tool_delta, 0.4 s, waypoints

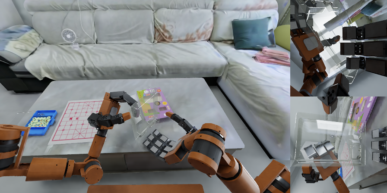R 80 528 401, -55 -42 73, 77 -59 24, 114, tips -128 -30 147, -226 -162 112, -204 -195 108, -176 -221 95. L -52 429 374, 86 -4 -51, 51 17 84, 15, tips -135 66 122, -122 93 117, -85 107 115, -64 133 105. Base. Camera 681, 0 67 74, 100 0 0

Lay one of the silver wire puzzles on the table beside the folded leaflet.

R494488534500504501500t500500500i500500500m500500500r500500500 L502503487504494500499t500500500i500500500m500500500r500500500
